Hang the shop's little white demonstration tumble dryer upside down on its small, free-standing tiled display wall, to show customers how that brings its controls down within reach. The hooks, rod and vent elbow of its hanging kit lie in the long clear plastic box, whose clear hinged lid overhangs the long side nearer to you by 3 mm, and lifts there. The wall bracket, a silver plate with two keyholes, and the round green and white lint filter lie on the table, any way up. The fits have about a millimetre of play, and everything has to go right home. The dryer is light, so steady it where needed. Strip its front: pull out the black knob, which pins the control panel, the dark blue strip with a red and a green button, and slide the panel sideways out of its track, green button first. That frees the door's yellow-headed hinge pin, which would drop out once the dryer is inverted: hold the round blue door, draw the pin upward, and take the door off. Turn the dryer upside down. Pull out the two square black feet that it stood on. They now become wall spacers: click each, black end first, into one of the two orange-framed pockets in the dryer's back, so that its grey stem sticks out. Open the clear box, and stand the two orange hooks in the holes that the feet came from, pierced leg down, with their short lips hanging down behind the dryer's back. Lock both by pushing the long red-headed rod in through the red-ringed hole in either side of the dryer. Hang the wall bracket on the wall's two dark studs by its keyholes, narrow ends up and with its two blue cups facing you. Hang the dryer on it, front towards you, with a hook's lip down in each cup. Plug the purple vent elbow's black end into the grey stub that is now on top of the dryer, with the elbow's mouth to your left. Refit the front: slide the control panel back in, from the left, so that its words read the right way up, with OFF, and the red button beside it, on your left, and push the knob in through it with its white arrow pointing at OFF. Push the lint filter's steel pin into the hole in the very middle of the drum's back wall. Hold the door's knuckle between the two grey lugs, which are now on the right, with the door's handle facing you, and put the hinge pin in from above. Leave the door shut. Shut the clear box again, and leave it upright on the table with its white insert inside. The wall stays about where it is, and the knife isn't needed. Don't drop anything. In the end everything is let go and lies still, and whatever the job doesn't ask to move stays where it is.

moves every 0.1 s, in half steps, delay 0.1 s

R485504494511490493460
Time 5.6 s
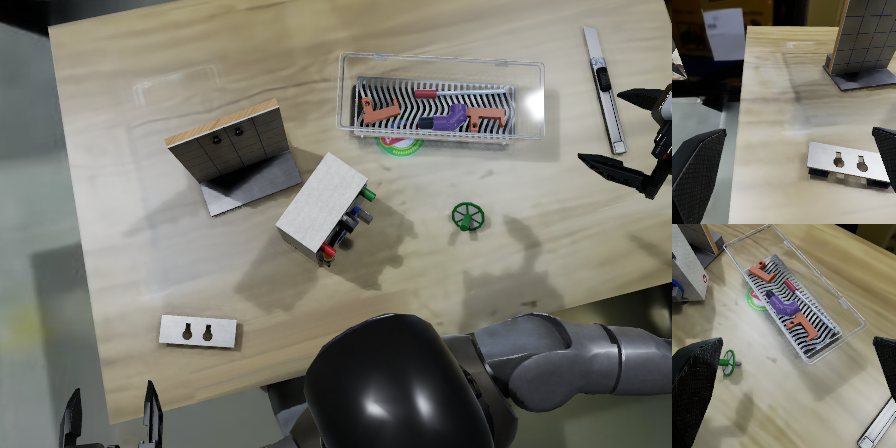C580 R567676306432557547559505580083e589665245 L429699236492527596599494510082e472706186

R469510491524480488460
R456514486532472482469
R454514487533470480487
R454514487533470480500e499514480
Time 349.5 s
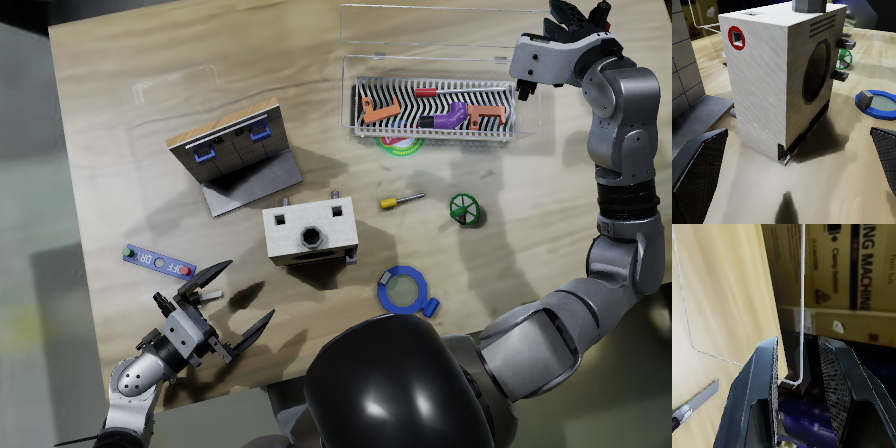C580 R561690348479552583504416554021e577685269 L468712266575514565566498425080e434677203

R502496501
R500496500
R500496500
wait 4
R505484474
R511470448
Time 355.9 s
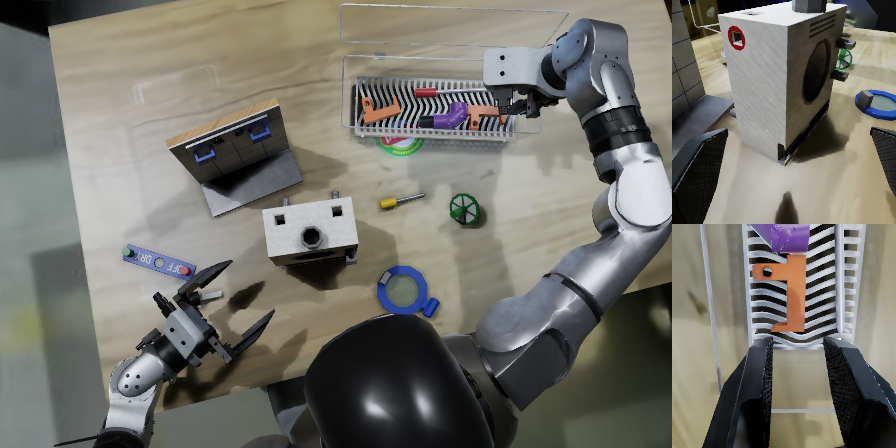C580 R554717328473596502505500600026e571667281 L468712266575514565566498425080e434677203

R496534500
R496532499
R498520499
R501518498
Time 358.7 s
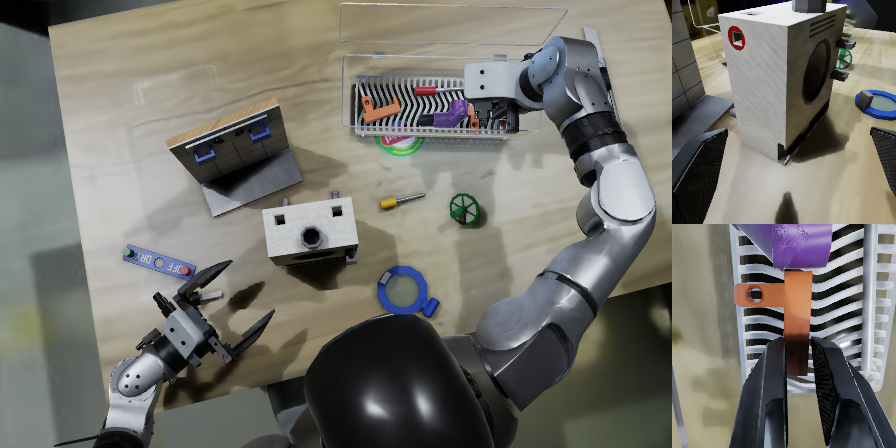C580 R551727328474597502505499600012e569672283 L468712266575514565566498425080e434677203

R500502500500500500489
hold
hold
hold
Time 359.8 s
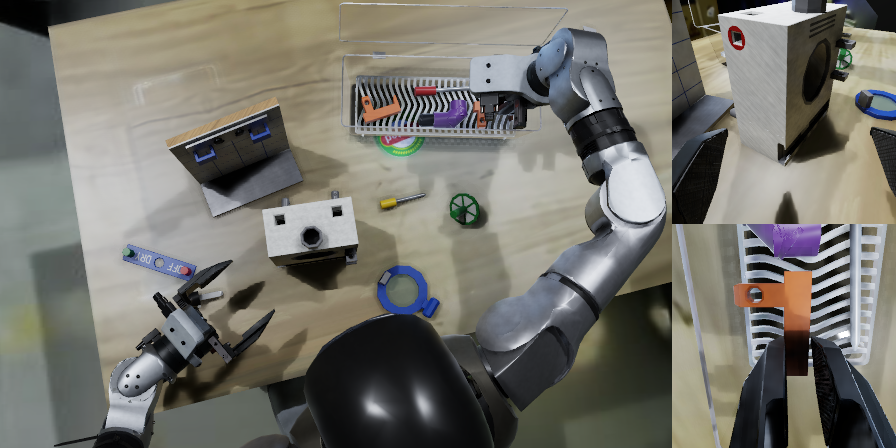C580 R553720328477597502506499600012e570668282 L468712266575514565566498425080e434677203

R470420501508482501490
R452438501516470497490
R449454504519464494490
R441464504524460494490
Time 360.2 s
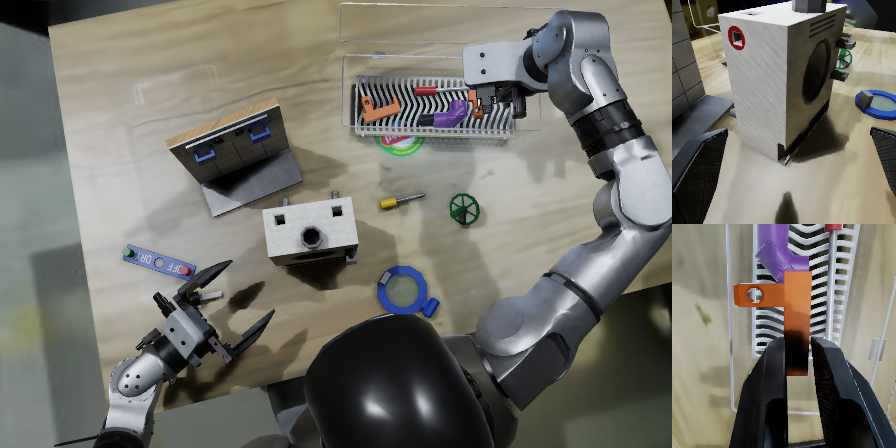C580 R547709328478597504494494600012e570663282 L468712266575514565566498425080e434677203

R438464507525460496490
R437464504526458499490
R438462505528458500490
R437464502529458502490e498482499
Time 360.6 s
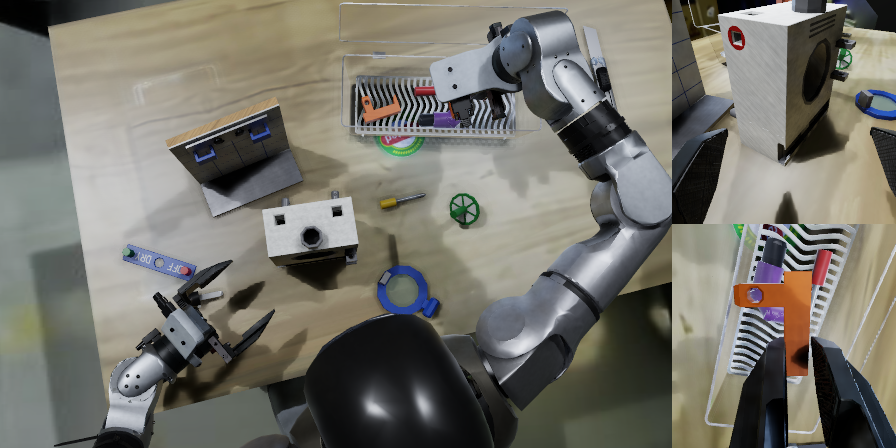C580 R538705328479597512472482594012e569662283 L468712266575514565566498425080e434677203

R433462503530458505490e498482499
R437466498529460509490
R438472494526460510490
R440466495529462513490
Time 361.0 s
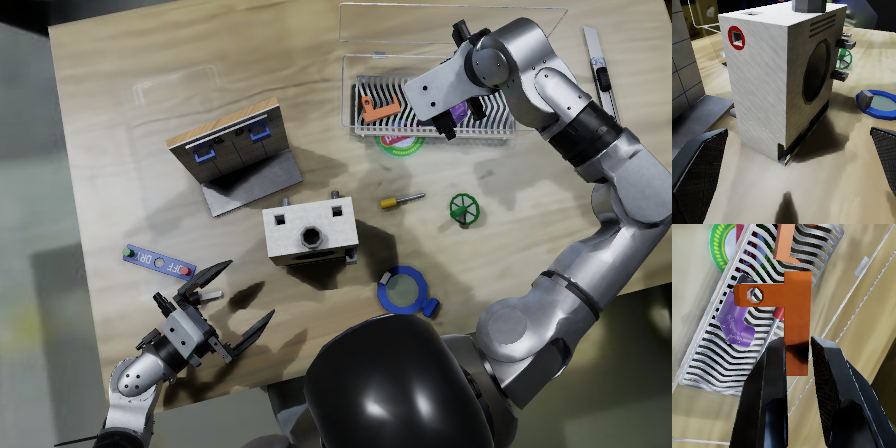C580 R527701329473593523452466581012e569660283 L468712266575514565566498425080e434677203

R440464495530462516490
R442464495532464516490
R443462493532464518490
R445462492531464520490
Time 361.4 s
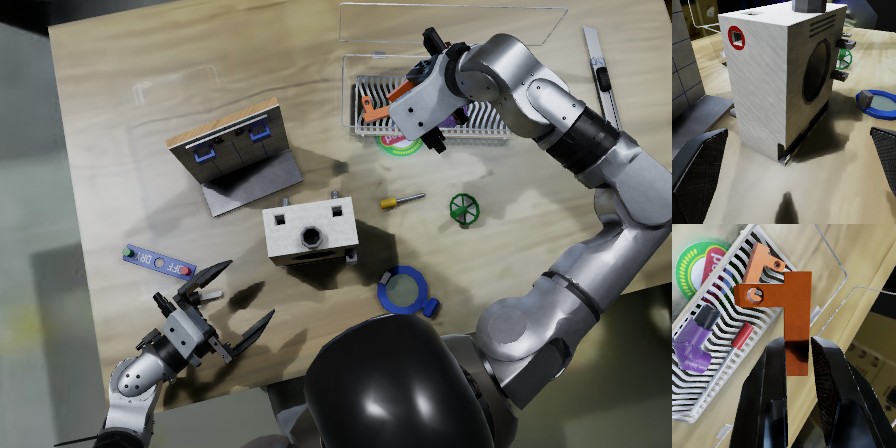C580 R518697328460586530440450562012e569660282 L468712266575514565566498425080e434677203

R448462491531466520490
R449464487532466523490
R450464486531466525490
R452466480529466526490
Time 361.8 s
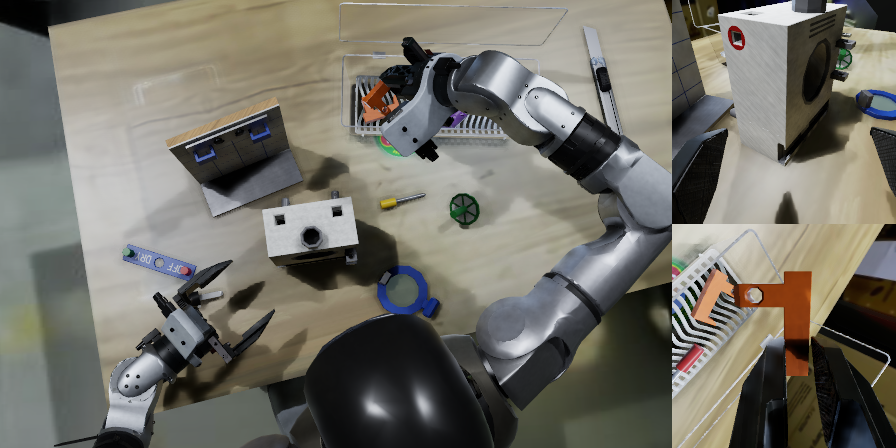C580 R509694327444575535437434541012e571661281 L468712266575514565566498425080e434677203

R453464478528466528490
R457466473527466529490
R459466472527466529490
R463468467523464530490
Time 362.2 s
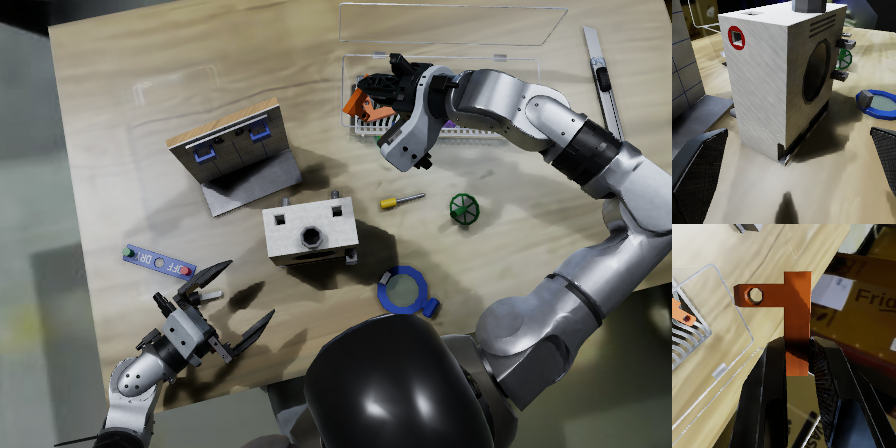C580 R502691323427560533443420519012e572662280 L468712266575514565566498425080e434677203

R466468466521464529490
R470472461517464530490
R475476459514464531490
R479478454510462531490e497530503
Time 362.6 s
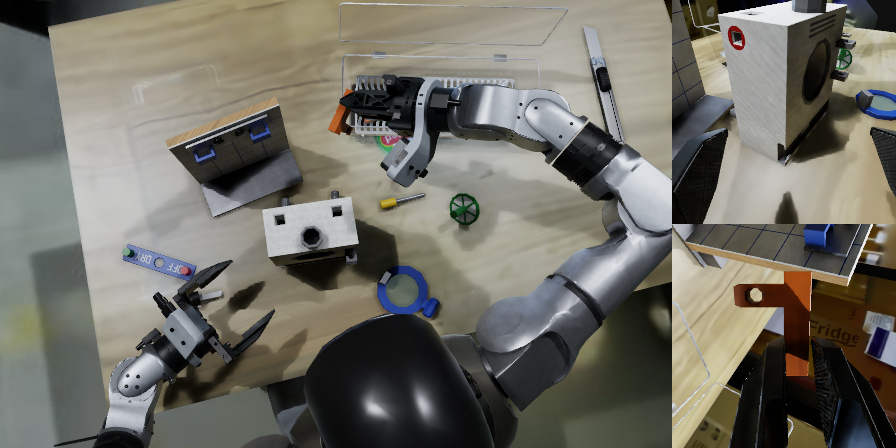C580 R497689317413543522455410499013e572664280 L468712266575514565566498425080e434677203

R484478451507462533490e493534506
R487476450503462531490
R491478450500462530490
R494484447494460528490
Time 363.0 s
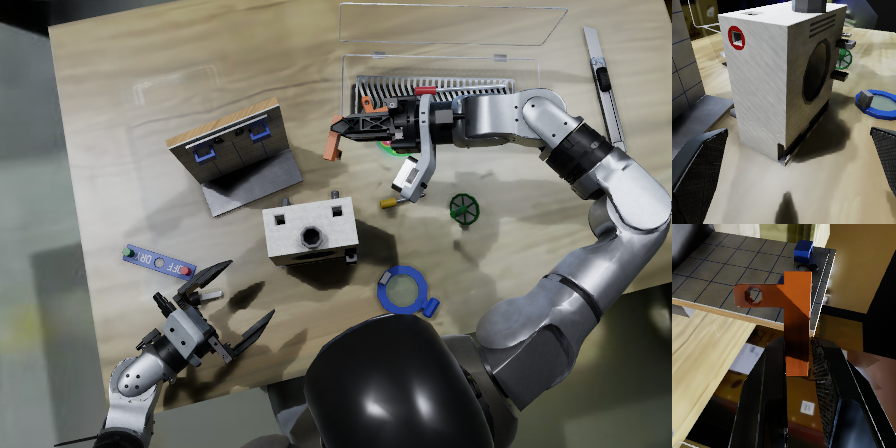C580 R494688309404526502474404490013e571670281 L468712266575514565566498425080e434677203

R499486446490460526490
R502486449490462522490
R503488456489468519490
R504486465492474516490
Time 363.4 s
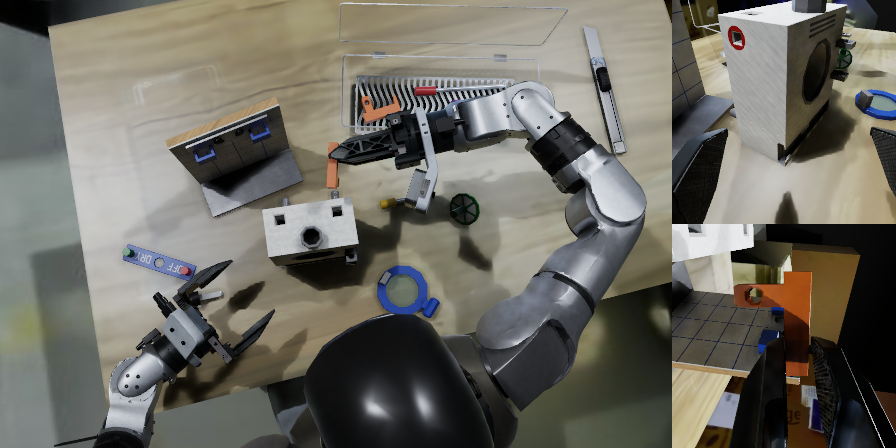C580 R493688300403512479489401493013e567675283 L468712266575514565566498425080e434677203

R503492474493480512490
R503494480496486509490
R501494485497490507490
R502494488497492507490
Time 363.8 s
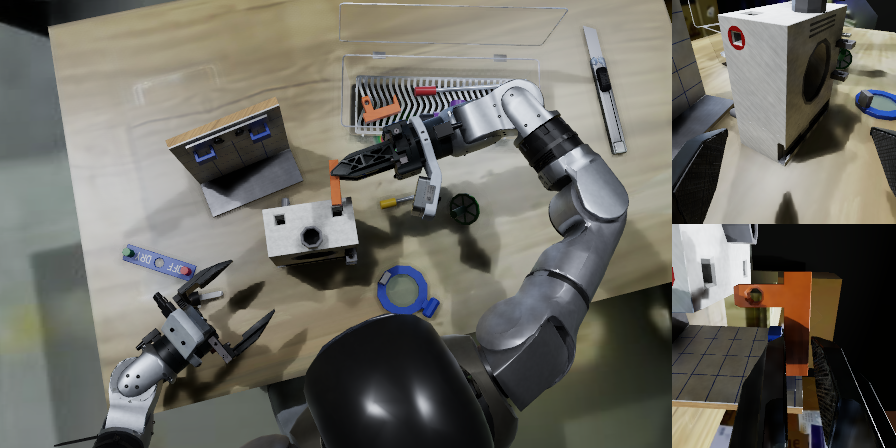C580 R493690296405506468495400497013e564679284 L468712266575514565566498425080e434677203

R502496490497492507490
R502496490497492507490
R502496490498492506490
R501492492499494504490e498490506
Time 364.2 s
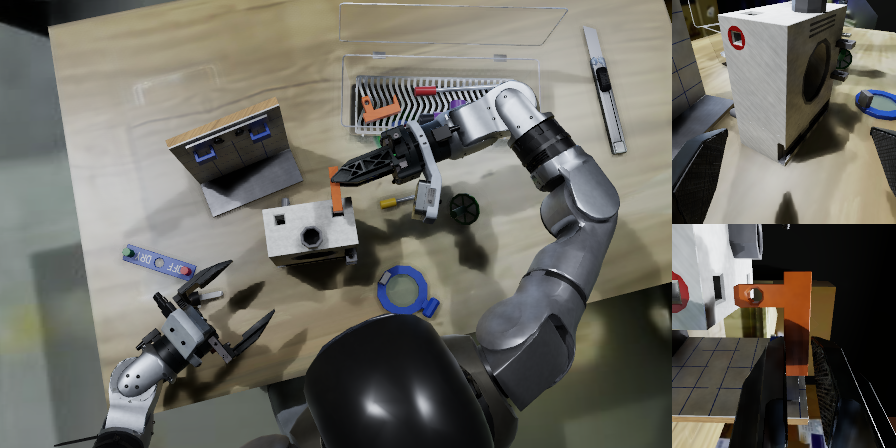C580 R493691294407502464498400499013e563680285 L468712266575514565566498425080e434677203

R501490496e500488504
R501488498
R499488497
R499486497
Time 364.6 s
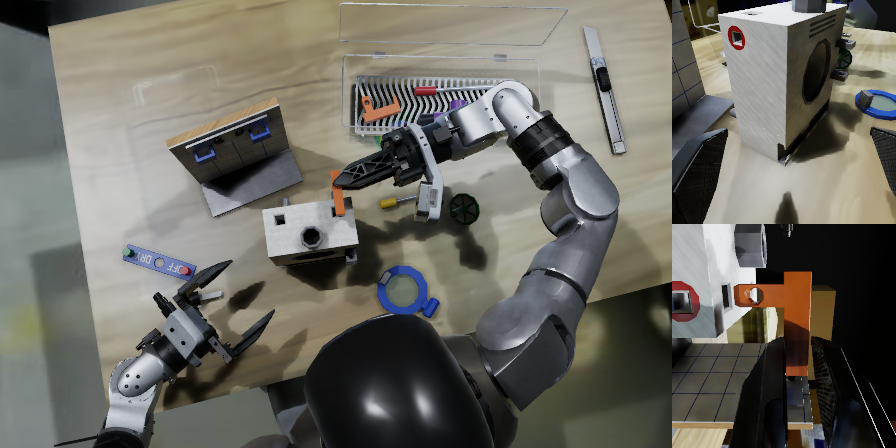C580 R494692293407502462497400501013e562680285 L468712266575514565566498425080e434677203

R499486497
R499486497502498505490
R499486497
R499486497
R499484497
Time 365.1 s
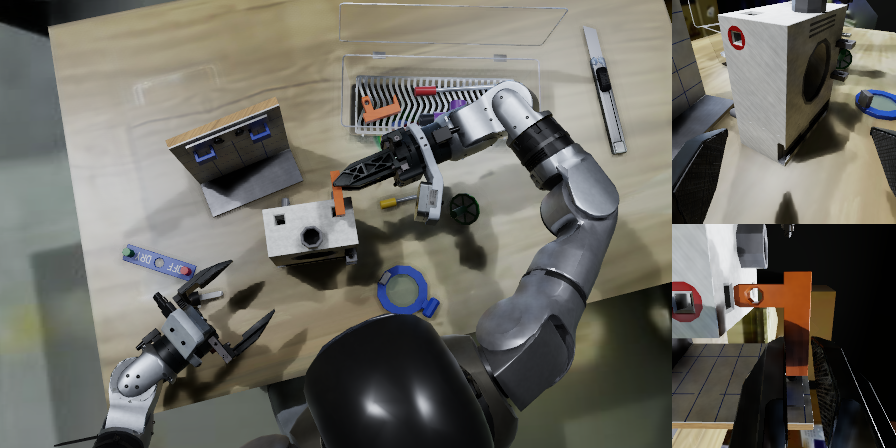C580 R494692293407502462497400500013e562680285 L468712266575514565566498425080e434677203

R499484497
R499484497
R498484499
R498484499
R498486499
R498486499
R498486499
R498486499
R500488500
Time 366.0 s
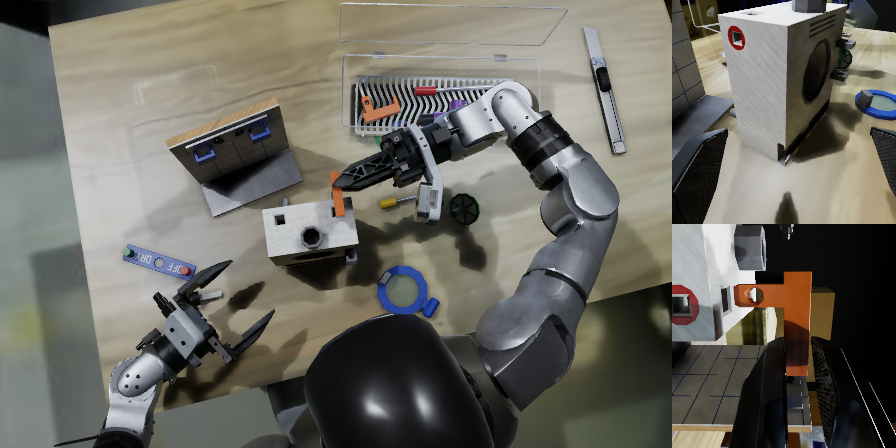C580 R494691293408502462498400500013e562680285 L468712266575514565566498425080e434677203

R500488500
R500488500
R500488500
R499488502
R498490499
R499490502
R497490501
R500492500
R499492502
R500492500
R500492500
R497494501
R498494499
R500494500
R500492500
R500494500
R499494502
R499494502
R497494501
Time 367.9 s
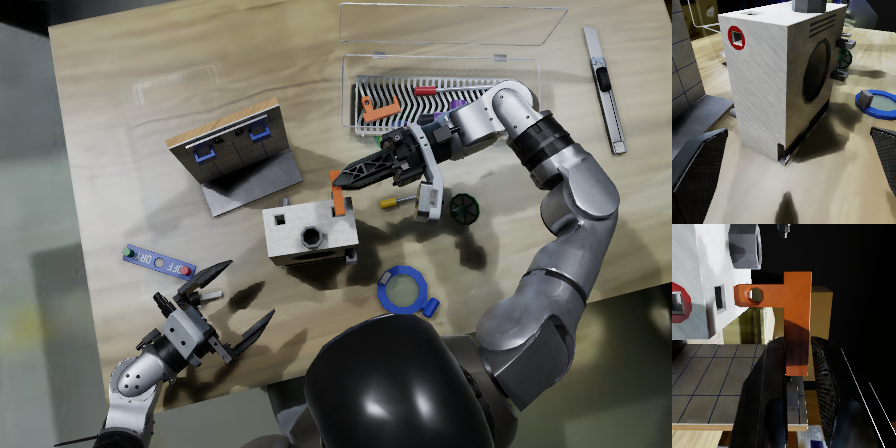C580 R494691293407501462499400500013e562680285 L468712266575514565566498425080e434677203

R498494499
R498494499
R498494499
R498492499
R500494500
R497498501499498502490
R496502500499496502490
R495506502501494503490
R497504501
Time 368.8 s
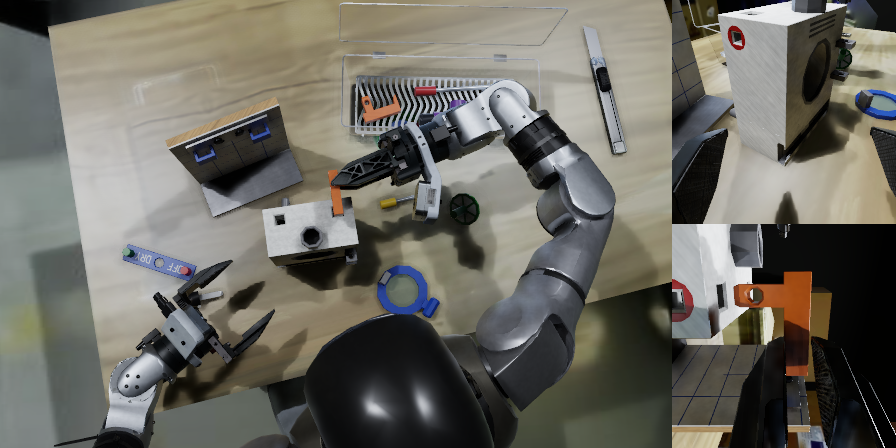C580 R493691293408500461500400500013e561680285 L468712266575514565566498425080e434677203

hold
hold
R500494500
R500494500
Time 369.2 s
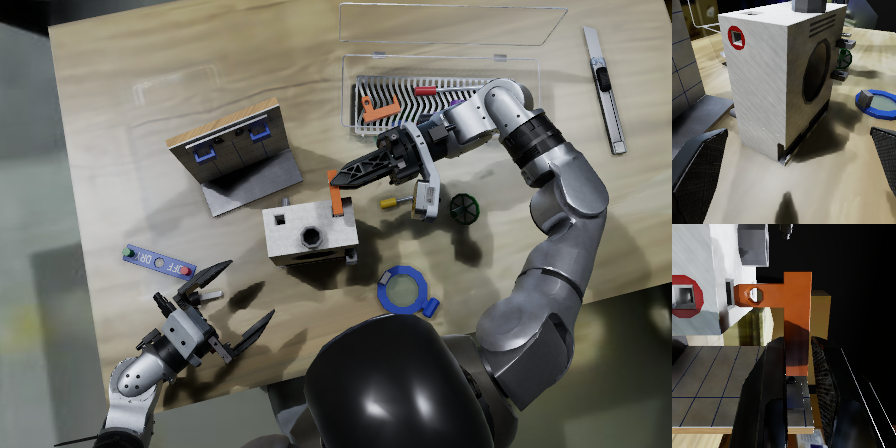C580 R493692294408500460500400500013e560681286 L468712266575514565566498425080e434677203

R500496500
R498496499
R498496499
R498496499
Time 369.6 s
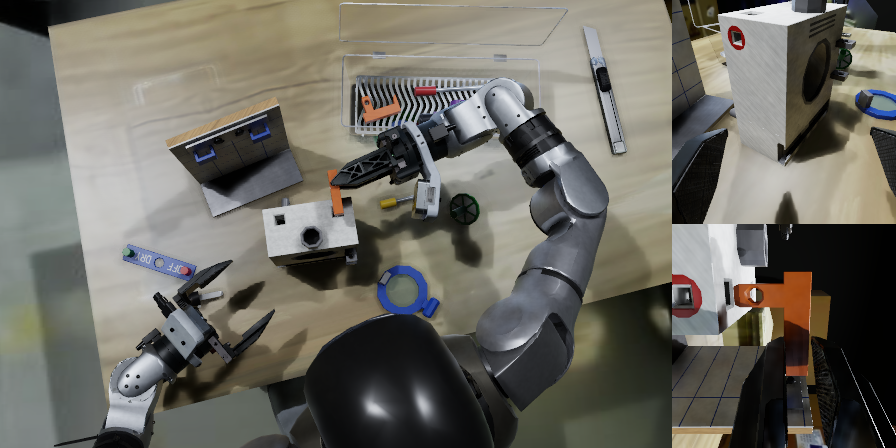C580 R493692294408500460500400500013e560681286 L468712266575514565566498425080e434677203

R498494499
R498494499
R498494499
R498494499
R498494499
R500496500
R500496500
R501500498500502500490
R499504497
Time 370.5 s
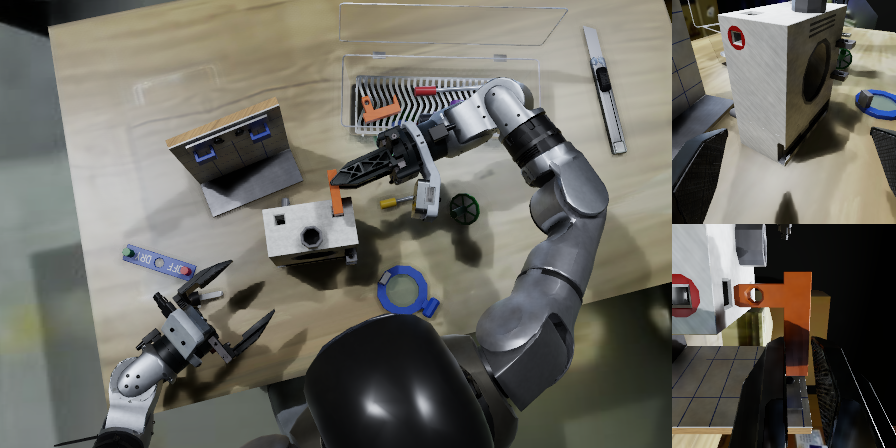C580 R493692294408500460500400500013e560681286 L468712266575514565566498425080e434677203

R499504497
R498504499
R501504498
R501506498e506490500
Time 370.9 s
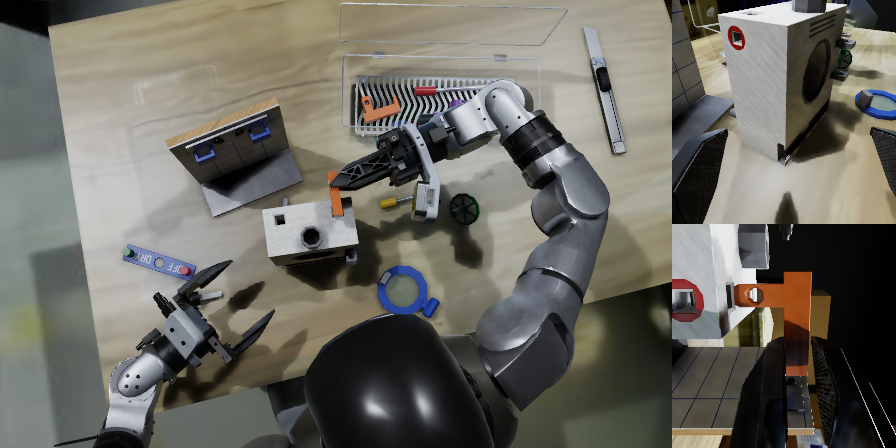C580 R493692293408500460500400500013e560681286 L468712266575514565566498425080e434677203

R502508501e506488502
R501512498
R499512497
R500510500
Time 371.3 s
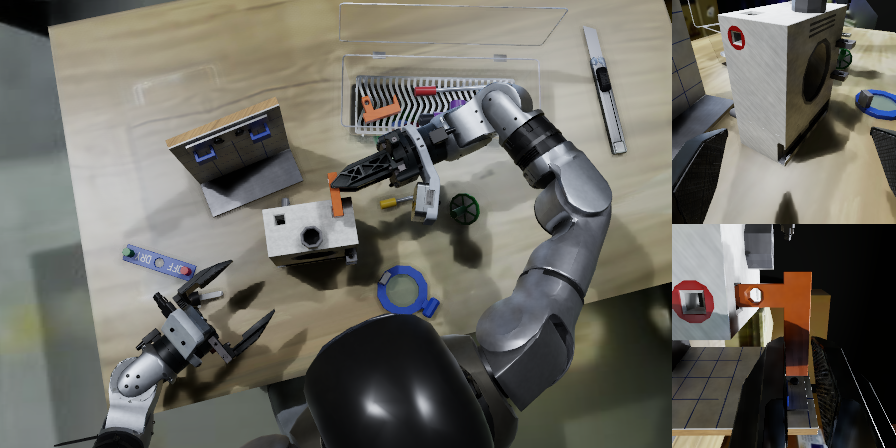C580 R493693293408500460500400500013e561680286 L468712266575514565566498425080e434677203

R501508498
R500506500
R500504500
R500504500
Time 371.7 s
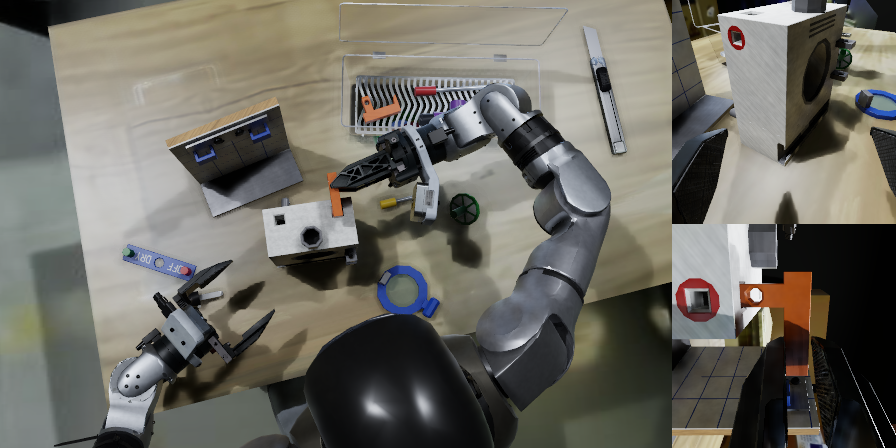C580 R493694293408499460501400500013e560680286 L468712266575514565566498425080e434677203

R500504500
R500504500
R500504500
R500504500
R500504500
R500504500
R500504500
R500504500
R500504500
R500512500499502497490
R500518500
R500522500
R501522498
R502516501
R502510501498502499490
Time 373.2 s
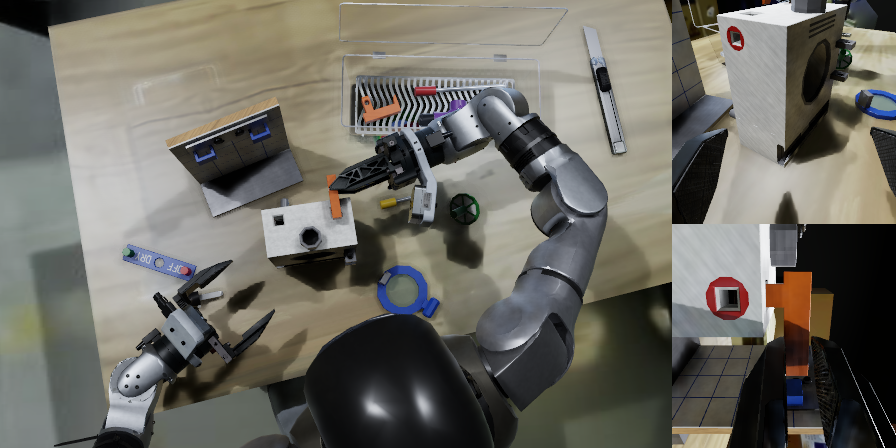C580 R493697293408501461499400500013e560682286 L468712266575514565566498425080e434677203

R499512502
R500512500
R500510500e501492503
R502506501e504490501
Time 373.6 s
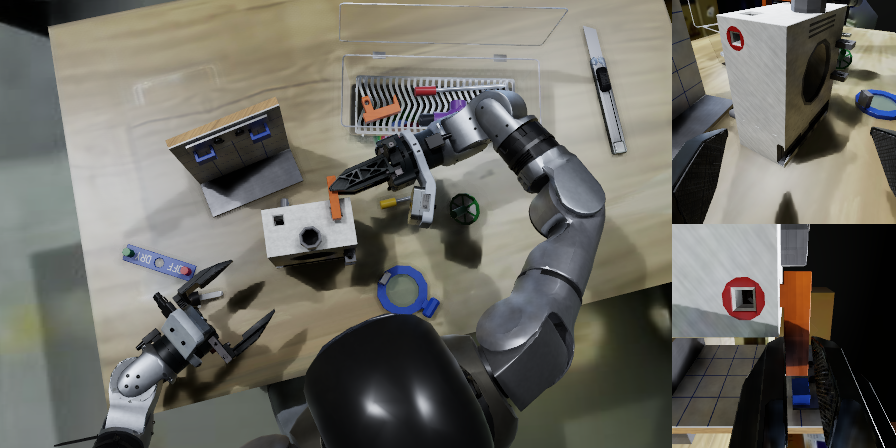C580 R493699293408501462499400501013e560682285 L468712266575514565566498425080e434677203

R501504498
hold
hold
hold
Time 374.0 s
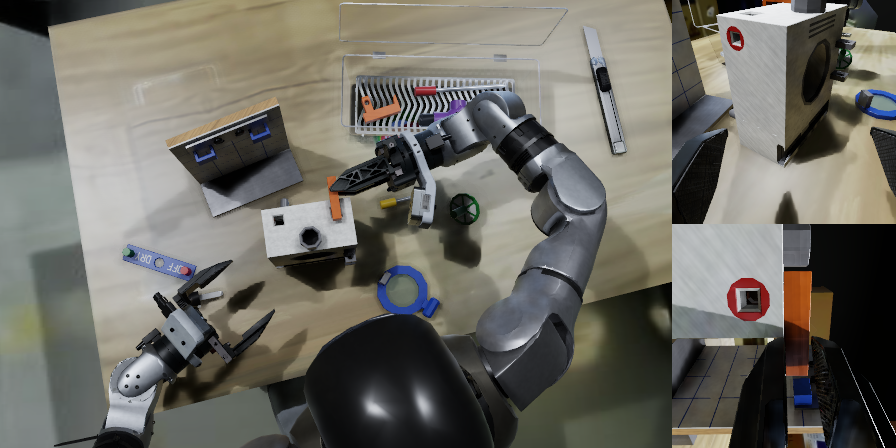C580 R493699293408500462500400501013e560681286 L468712266575514565566498425080e434677203

R502502501501502498514
R502502501501502498510
R500502500500500500507
R500494500
R500496500
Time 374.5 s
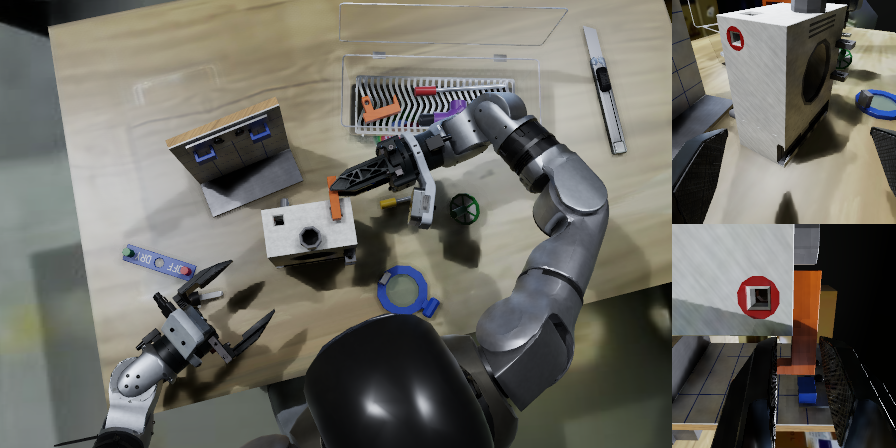C580 R493700294407502462498400500022e560681286 L468712266575514565566498425080e434677203

hold
hold
hold
R500496500
hold
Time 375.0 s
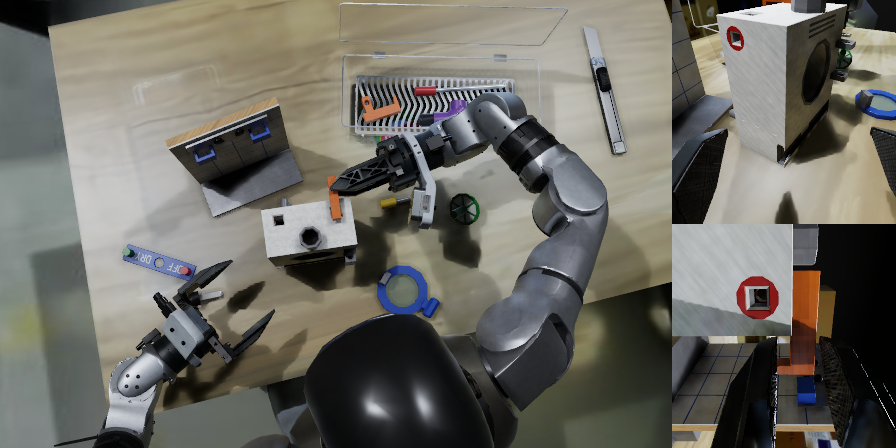C580 R493700294407501462499400500022e560681286 L468712266575514565566498425080e434677203

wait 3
R509496504
R518496509
R529496513
R535498515
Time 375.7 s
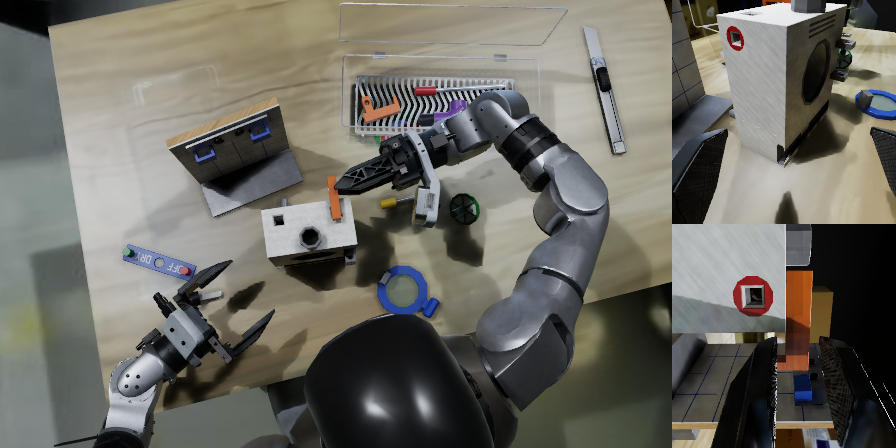C580 R495699294408500462500400501022e561680286 L468712266575514565566498425080e434677203

R545500523500508494506
R553500530499514491505
R537504533495526485500
R515512529492534480500
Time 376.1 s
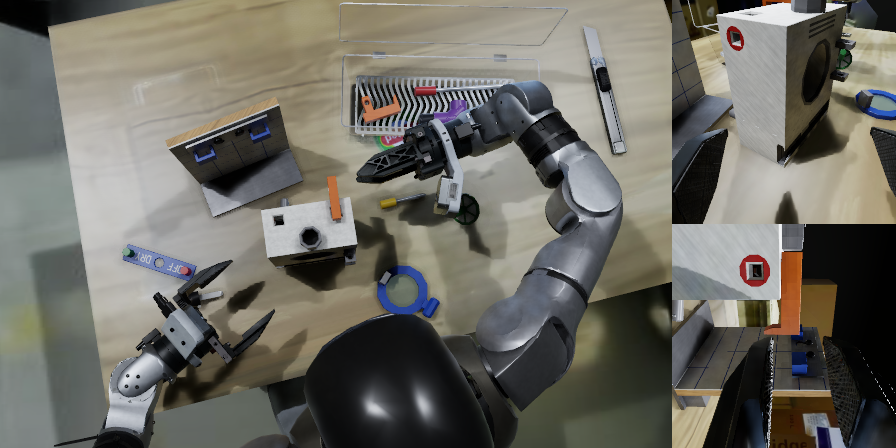C580 R502699298406504467495400500026e564678285 L468712266575514565566498425080e434677203

R496506528490538481500
R488498532490540481500
R487500534487540482500e527466485
R491506535484540479500
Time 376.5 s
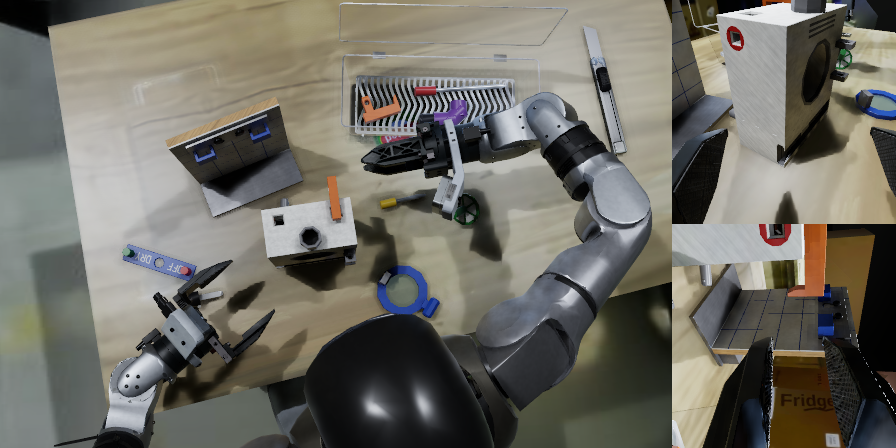C580 R503701303402517487482402507026e570675281 L468712266575514565566498425080e434677203

R493512536481536478500
R496510539477536476500
R500510540476536474500
R504510542476534474500
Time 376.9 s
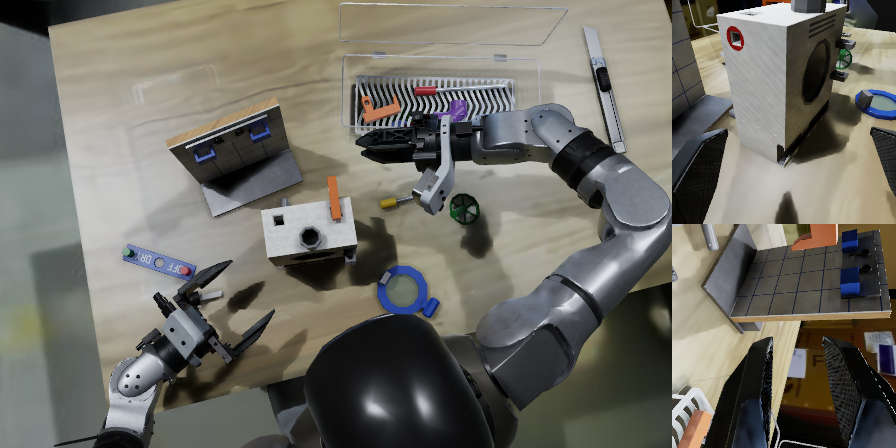C580 R502703309405531505471407522026e572669280 L468712266575514565566498425080e434677203

R504510540474532473500
R508512541472530472500
R512512541471530470500
R515512540471528470500
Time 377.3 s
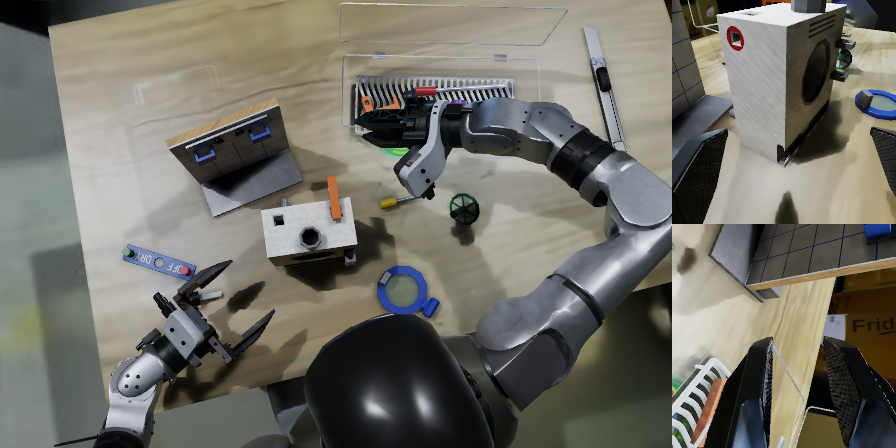C580 R503705316414548515461417540026e572666280 L468712266575514565566498425080e434677203

R519514535471528470500
R522514534470528472500
R523514530468526471500
R522514527468524471500
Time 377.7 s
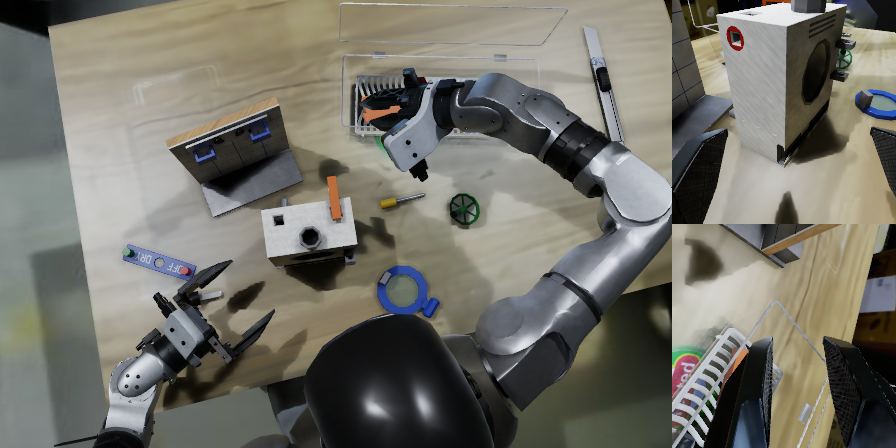C580 R505706321426565518455433559026e570665282 L468712266575514565566498425080e434677203

R527514529469526469500
R529516526469526469500
R531516525469526469500
R533516521469526469500
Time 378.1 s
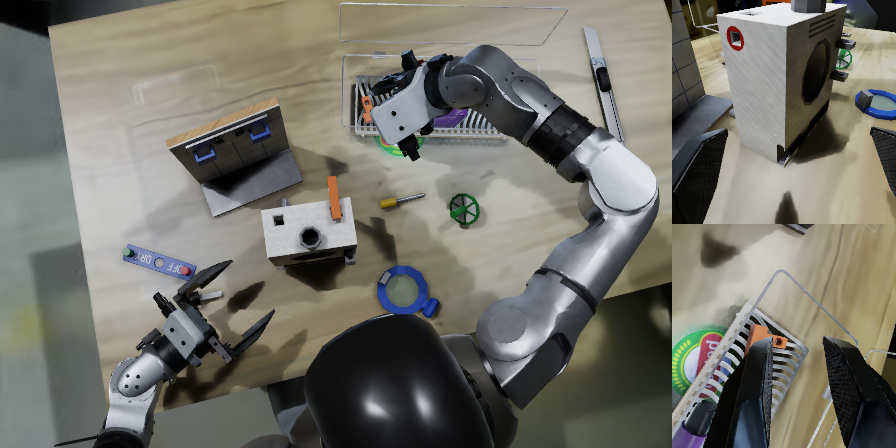C580 R508708325442580513453453575026e565665286 L468712266575514565566498425080e434677203

R533516519469528469500
R534514517471526470500
R535514515473526471500
R536512513478524474500
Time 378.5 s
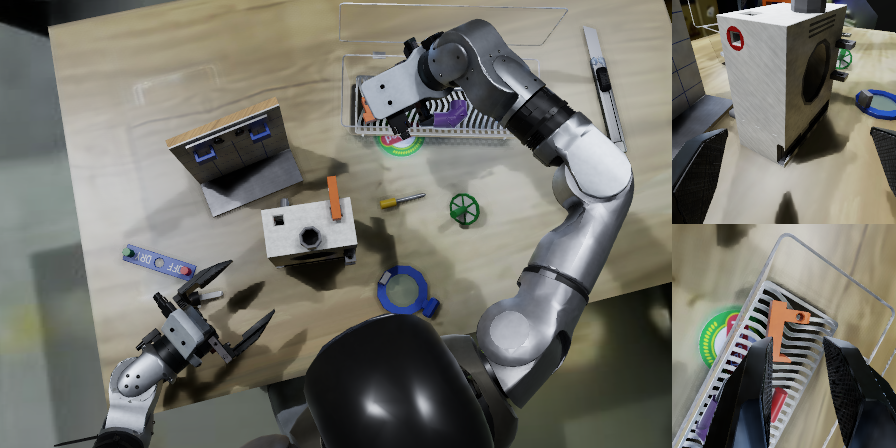C580 R512710327457590504457476587026e559665289 L468712266575514565566498425080e434677203

R532512512481520478500
R521508508489512485500
R518504509492510488500
R519504507490510488500
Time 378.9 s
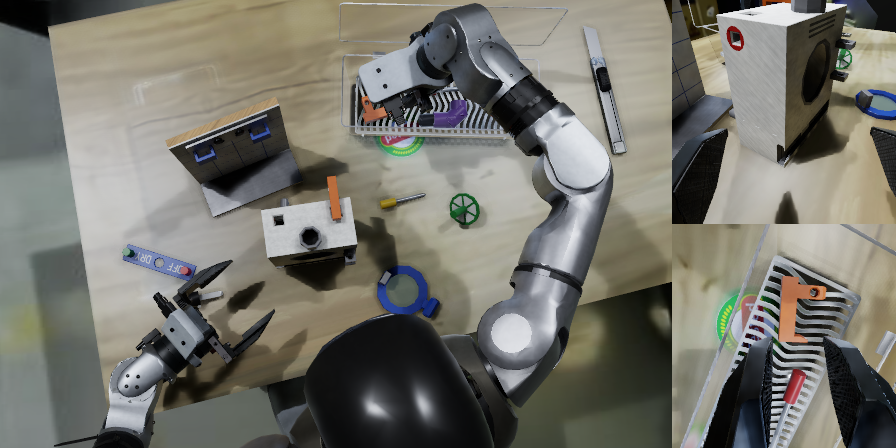C580 R515712329467594497464490593026e554665291 L468712266575514565566498425080e434677203

R517504506489512485500
R519506507489512485500
R519504507490512486500
R513502505495508492500
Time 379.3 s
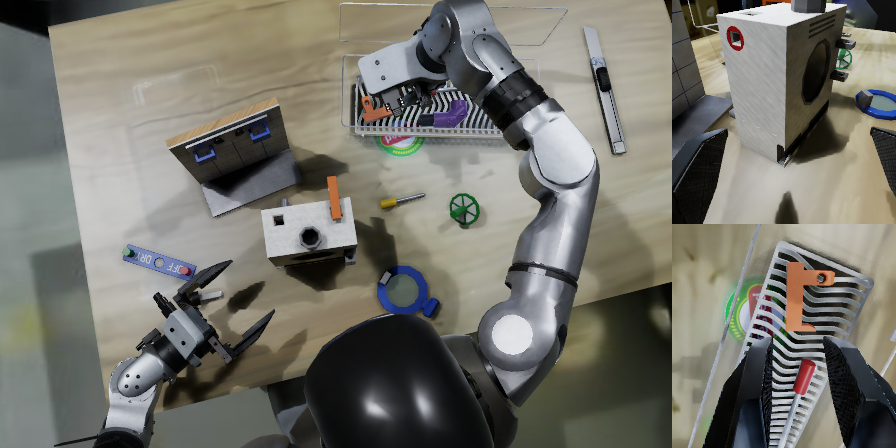C580 R517713329473596492468499595026e551665292 L468712266575514565566498425080e434677203

R511498504500504496500
R507498503
R507498505
R506500502
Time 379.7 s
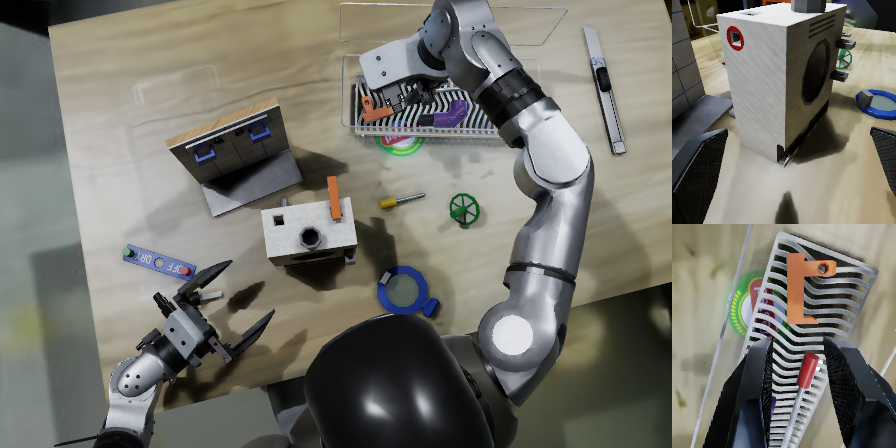C580 R518713329475596491471501596026e550665293 L468712266575514565566498425080e434677203

R506500502
R504500501
R506500502
R506500502
R506500502
R506500502
R506500502
R505500504
R504500501
hold
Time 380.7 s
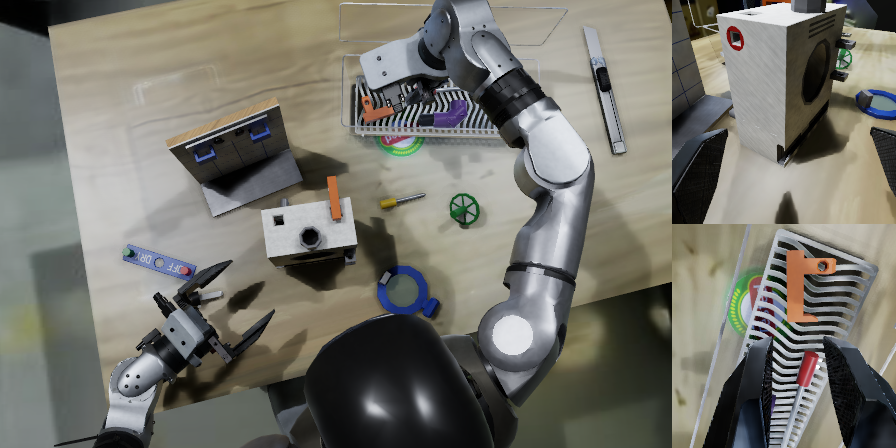C580 R518713330475597492471501596026e550665293 L468712266575514565566498425080e434677203

hold
hold
R494524500
R490542498500498500500
R490544498
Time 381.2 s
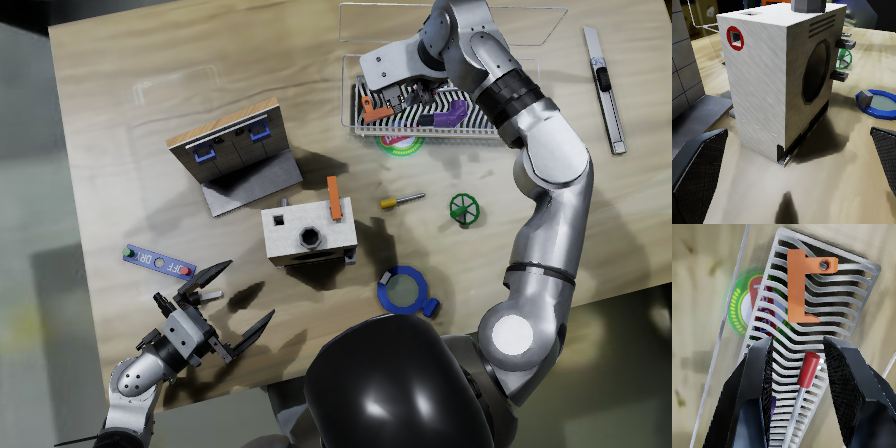C580 R518715329476597491471501596026e550666293 L468712266575514565566498425080e434677203

R492536499
R492532499
R493532497
R496520500
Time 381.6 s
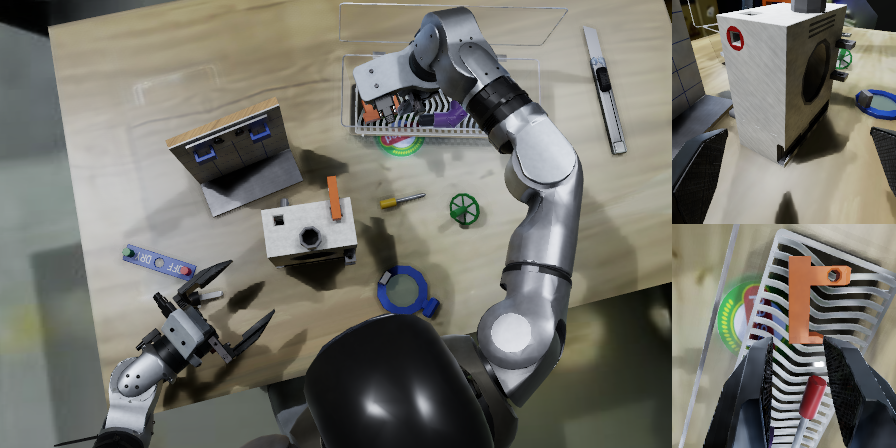C580 R516722329476597491470501595026e548669293 L468712266575514565566498425080e434677203

R496516500
R496516499
R496516499
R496516499
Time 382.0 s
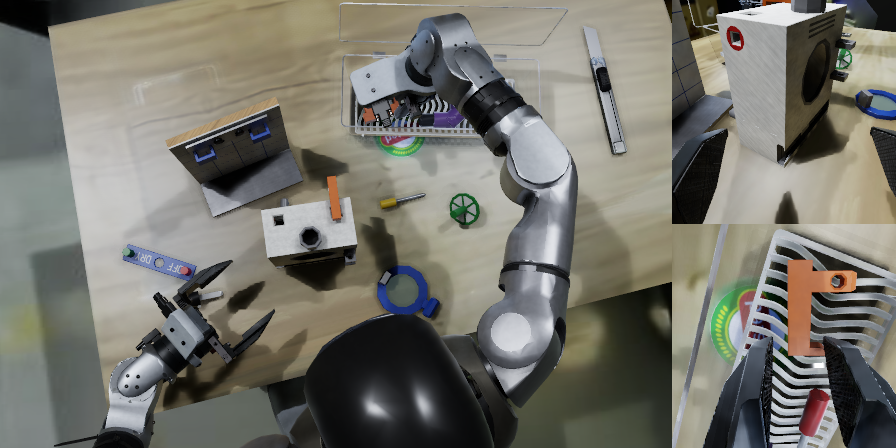C580 R516724329476597491470501595026e547670293 L468712266575514565566498425080e434677203

R496516499
R496516499
R496514499
R498510499
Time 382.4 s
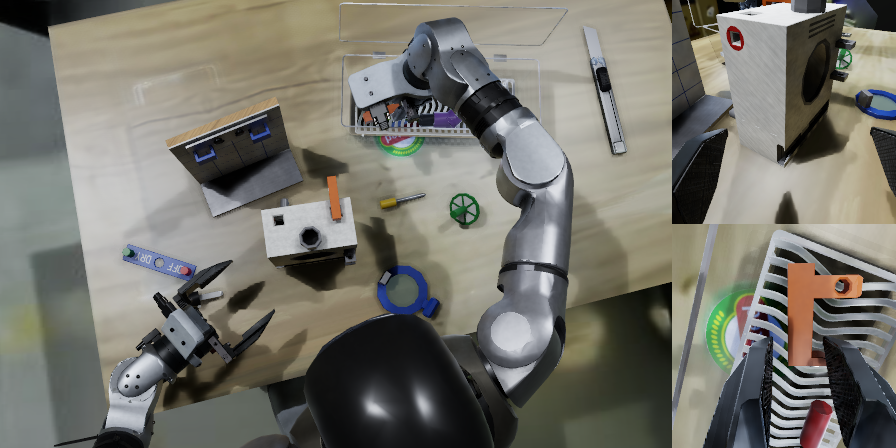C580 R515727329476597491470501595026e546672293 L468712266575514565566498425080e434677203

R501506498
R501504498
hold
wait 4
R500502500500498500474
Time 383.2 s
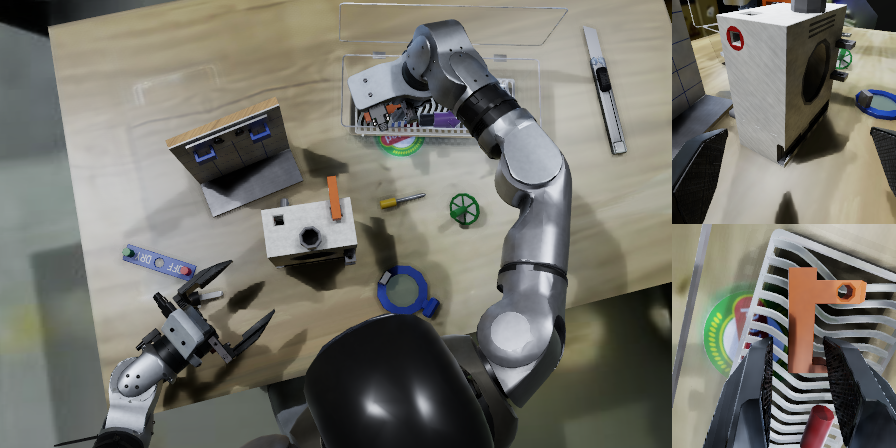C580 R515727329476597491470501595026e546672293 L468712266575514565566498425080e434677203

R500502500500498500474
R500502500500500500486
R500500500500500500489
R500500500500500500489
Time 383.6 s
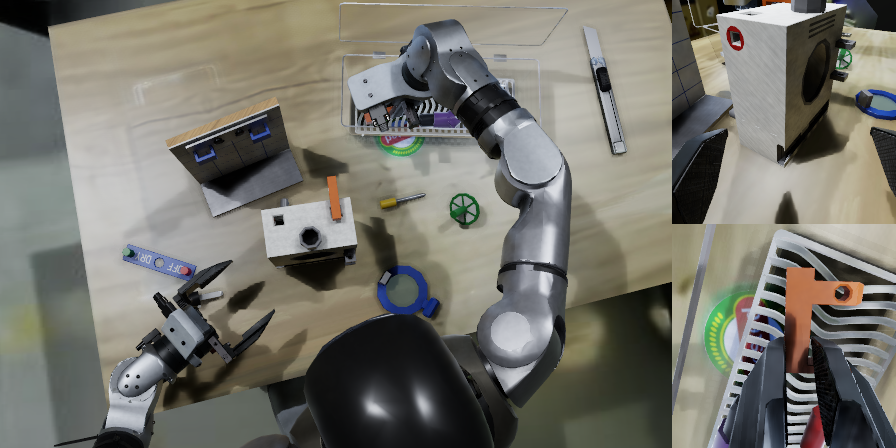C580 R515727328476597491469501595013e546672293 L468712266575514565566498425080e434677203

R500502500500500500489
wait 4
R500488500 L501496503503496499460
R500476500 L501492503505494498460
R500466500 L503488503507494498460
R497460503 L503488503507496498478
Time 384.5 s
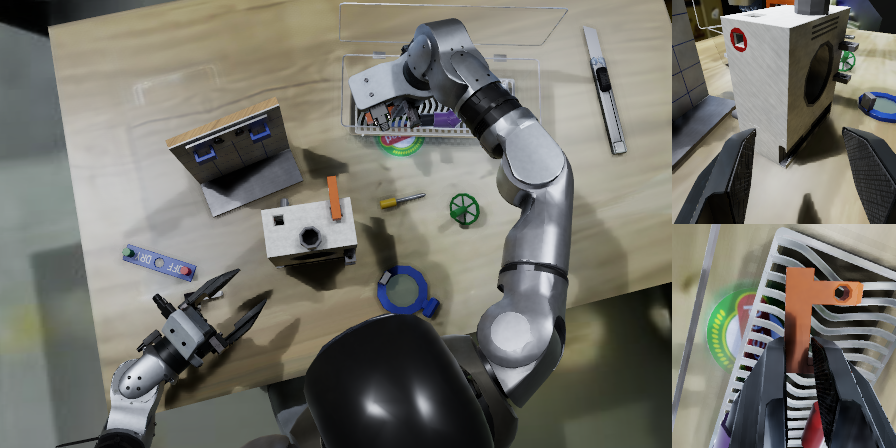C580 R515726328476597491469501595012e547671293 L468711266573513567567499426042e434677203

R497466503 L501490503507496498490
R497466501 L501488503507496498500
R497462501 L502486505507494498500
R495458502 L502486505507494498500
